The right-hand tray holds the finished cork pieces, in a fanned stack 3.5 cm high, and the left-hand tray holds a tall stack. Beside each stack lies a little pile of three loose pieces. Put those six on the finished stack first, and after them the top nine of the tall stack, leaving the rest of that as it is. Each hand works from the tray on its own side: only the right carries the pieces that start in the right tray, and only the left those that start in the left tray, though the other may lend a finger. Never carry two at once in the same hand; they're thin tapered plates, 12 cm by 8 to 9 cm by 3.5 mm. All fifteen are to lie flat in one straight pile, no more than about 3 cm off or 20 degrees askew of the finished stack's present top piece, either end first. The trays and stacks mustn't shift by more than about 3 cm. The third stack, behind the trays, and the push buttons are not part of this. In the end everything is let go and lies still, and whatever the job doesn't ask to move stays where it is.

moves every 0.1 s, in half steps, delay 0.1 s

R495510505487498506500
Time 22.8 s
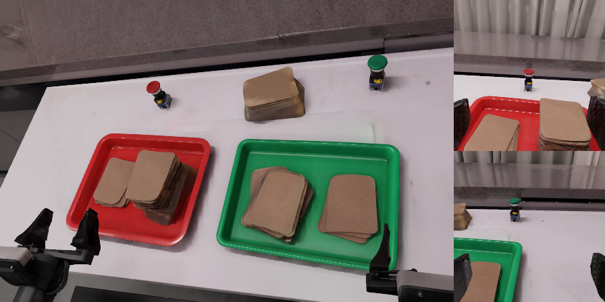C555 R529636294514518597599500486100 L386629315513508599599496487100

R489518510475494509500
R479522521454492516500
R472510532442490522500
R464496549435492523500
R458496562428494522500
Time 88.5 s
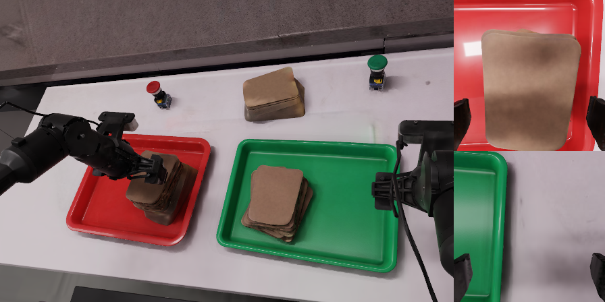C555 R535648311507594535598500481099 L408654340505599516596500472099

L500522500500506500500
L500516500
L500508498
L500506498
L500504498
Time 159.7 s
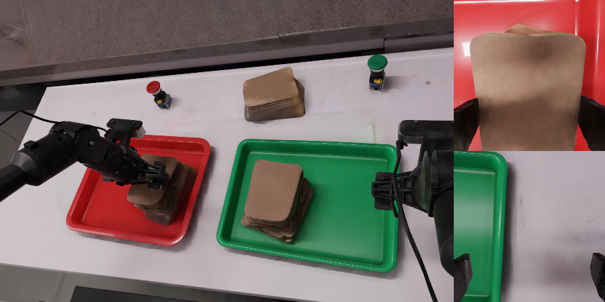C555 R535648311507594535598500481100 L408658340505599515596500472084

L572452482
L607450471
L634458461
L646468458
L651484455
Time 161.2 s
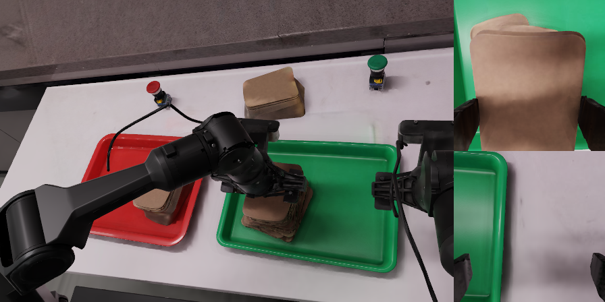C555 R535648311507594535598500481100 L472655323504599513596500472084

L501498504506502497500
L500498502506502499517
L498498500504502499516
L498496500504502499510
L498496500
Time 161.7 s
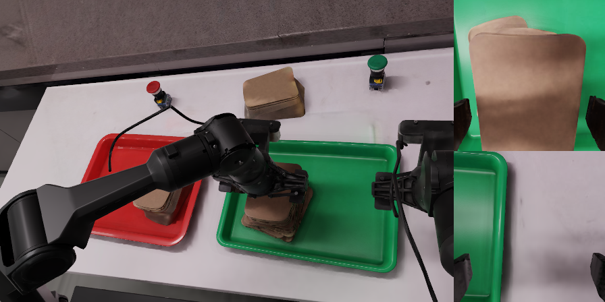C555 R535648311507594535598500481100 L473656323504599514596500472099

L498494500
L500492500
L500492500
L500492500
L500496500
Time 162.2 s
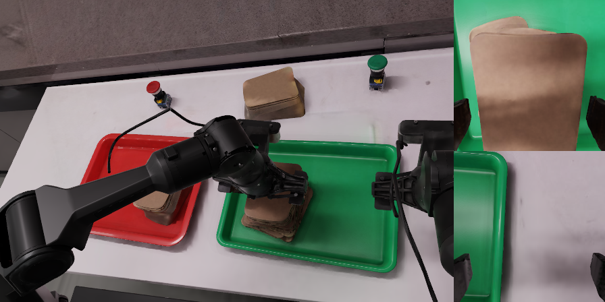C555 R535648311507594535598500481100 L473655323505599515596500471099

hold
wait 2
L494478501
L488458502502502500500
L448442505508514499500
L412432508512522496500
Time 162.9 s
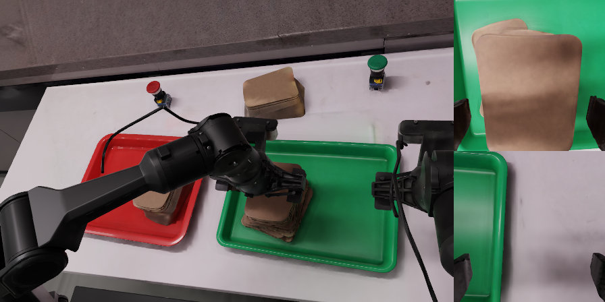C555 R535648311507594535598500481100 L472651323506598516595499470099

L375448513516532496500
L354468522519536493500
L352492522519534493500
L357504520517532494500
L381510516513526494500
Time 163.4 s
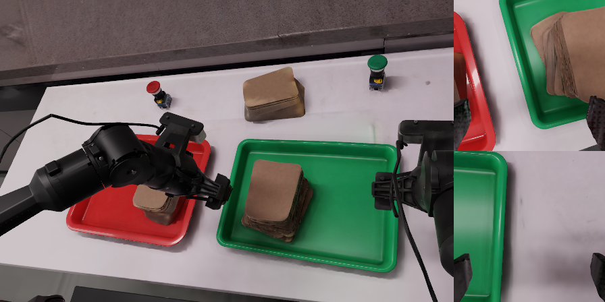C555 R535648311507594535598500481100 L440641324515595526586501448099

L403514513509520495500
L431514514503512495500
L449514513499508496500
L475512511
L495512511
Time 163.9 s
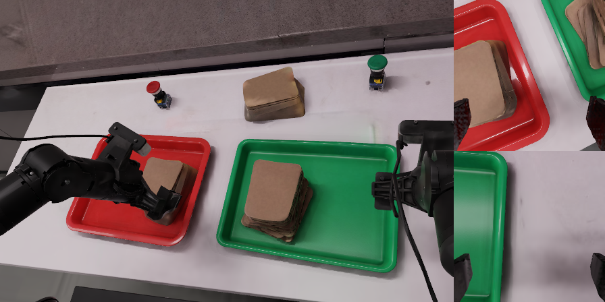C555 R535648311507594535598500481100 L422641325520594529580502440099

L507514509
L509514509
L509514509
L510514511
L509514509
